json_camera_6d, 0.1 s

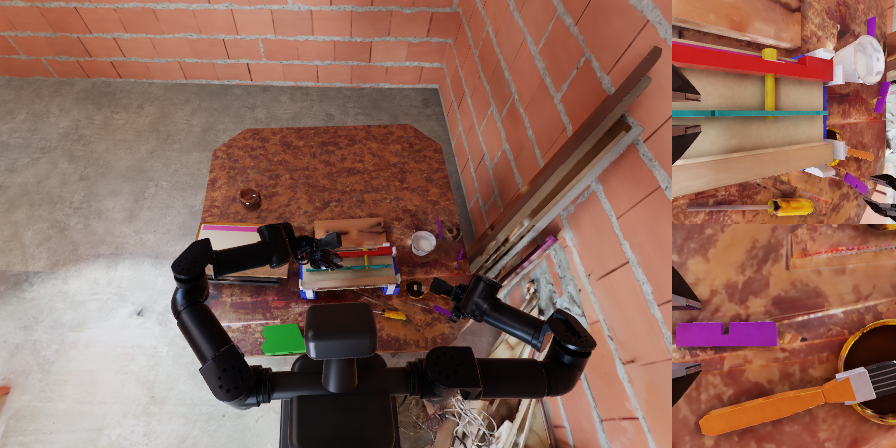R 430 324 1300, 1 49 87, 49 -76 42, 41. L 7 143 1296, 65 35 68, 6 86 -50, 18. Camera 1328, -1 -50 -87
{"right": {"position": [0.430, 0.324, 1.300], "rotation": [-0.870, -0.427, 0.247, 0.493, -0.761, 0.422], "gripper": 0.041}, "left": {"position": [0.007, 0.143, 1.296], "rotation": [0.759, -0.364, -0.539, 0.058, 0.864, -0.501], "gripper": 0.018}}

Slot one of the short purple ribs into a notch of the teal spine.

{"right": {"position": [0.430, 0.334, 1.313], "rotation": [-0.871, -0.423, 0.249, 0.490, -0.759, 0.429], "gripper": 0.043}, "left": {"position": [0.008, 0.143, 1.295], "rotation": [0.760, -0.361, -0.541, 0.055, 0.864, -0.500], "gripper": 0.020}}
